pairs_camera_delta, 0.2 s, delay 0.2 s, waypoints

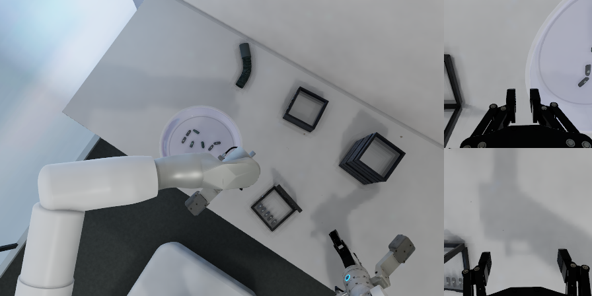R 307 246 1038, 8 -24 97, 63 77 14, 72. L 26 72 1079, 0 12 99, -67 -74 9, 16. Camera 1158, 0 -13 -99

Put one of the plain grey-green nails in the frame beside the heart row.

R: position x=+0 y=+0 z=+0 rotation rx=-0.2 ry=+0.0 rz=+0.1 | L: position x=-55 y=-36 z=+12 rotation rx=-0.1 ry=+0.1 rz=+0.1 grip=+1
